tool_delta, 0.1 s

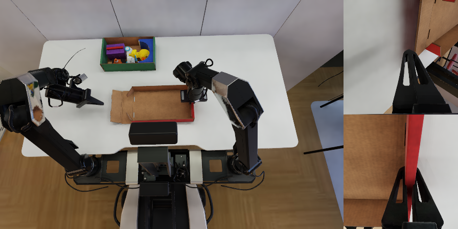R 90 790 317, 0 100 0, 100 0 4, 9. L -309 764 302, 71 70 1, 70 -71 3, 0. Camera 820, 0 95 31, 100 0 0

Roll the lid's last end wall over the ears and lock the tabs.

R500500500500500500491 L499501501500501502500
